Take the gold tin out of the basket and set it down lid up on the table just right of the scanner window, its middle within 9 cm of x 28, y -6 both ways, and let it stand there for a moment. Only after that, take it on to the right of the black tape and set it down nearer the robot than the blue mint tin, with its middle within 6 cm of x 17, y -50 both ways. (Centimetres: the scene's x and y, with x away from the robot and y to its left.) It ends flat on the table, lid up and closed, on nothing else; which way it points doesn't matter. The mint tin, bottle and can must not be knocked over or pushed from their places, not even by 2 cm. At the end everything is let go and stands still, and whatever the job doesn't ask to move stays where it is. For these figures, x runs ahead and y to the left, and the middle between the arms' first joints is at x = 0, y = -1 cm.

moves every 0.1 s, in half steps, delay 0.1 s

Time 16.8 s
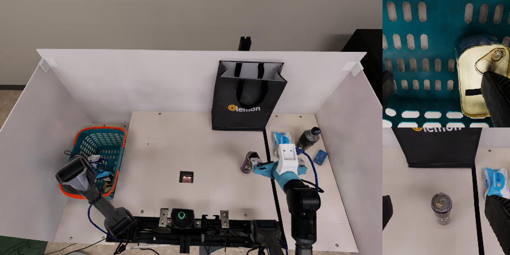C558 R567679331499563578600502500093 L371785339504600494600496499088

L509506495
L517492493502496491500
L524478491502494485500
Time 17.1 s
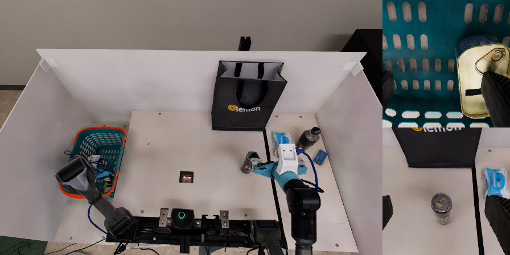C558 R567679331499563578600502500093 L371785339504600494600496499088

L545476482504486472500
L560474476507478460500
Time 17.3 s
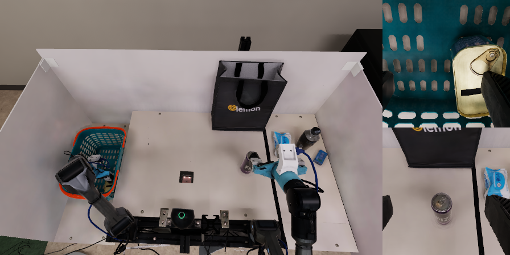C558 R567679331499563578600502500093 L373785339508600495600492500088

L564490477508476458500
L565502480508478458500
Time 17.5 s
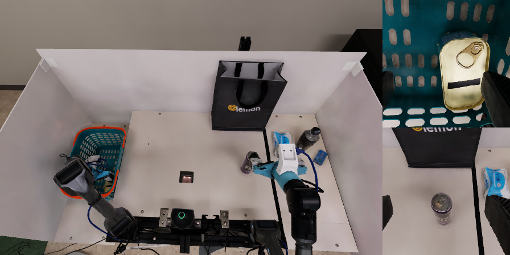C558 R567679331499563578600502500093 L377783337518598498598482506088

L546518486506486471500
L531532491503492482500
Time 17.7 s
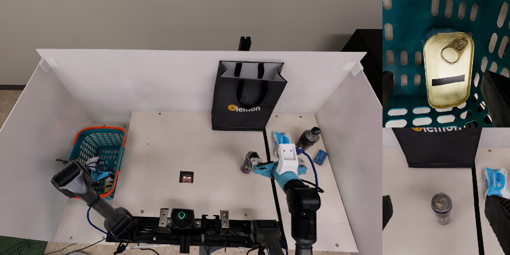C558 R567679331499563578600502500093 L381784336527596501596473511088

L519540492502496491500
L511544495
